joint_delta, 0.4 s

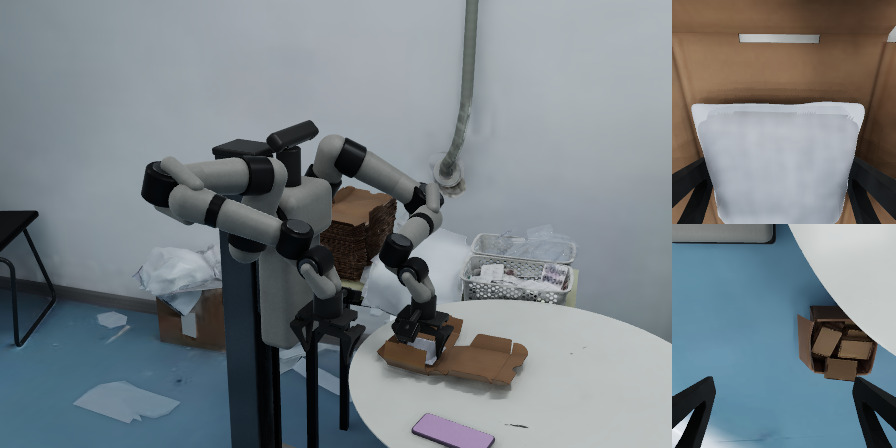R joints -75 106 -74 -133 4 16 -74, 318 -328 125, -4 3 -100, 100 1 -4, 89. L joints -61 15 -74 -112 -9 86 -69, 410 -51 16, 0 0 -100, -100 0 0, 80. Torso joints 520. Base. Camera 952 -1453 865, -45 82 -34, 88 48 0

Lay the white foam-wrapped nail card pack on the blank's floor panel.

L492500500500500496500510
